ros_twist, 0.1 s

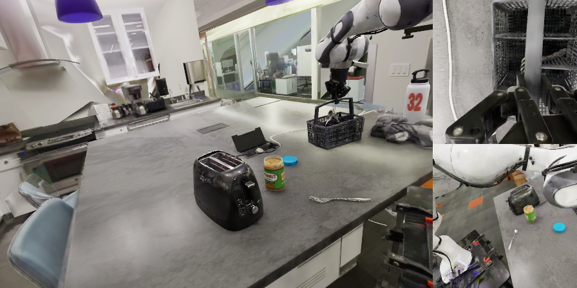R 490 -625 213, 13 -20 -97, -81 54 -22, 20. Camera 238 582 502, 62 -70 -36, -78 -61 -15

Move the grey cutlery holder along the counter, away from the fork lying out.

twist: {linear: {x: -0.005, y: -0.005, z: 0.000}, angular: {x: 0.00, y: 0.00, z: 0.00}}
gripper: {position: 0.055}
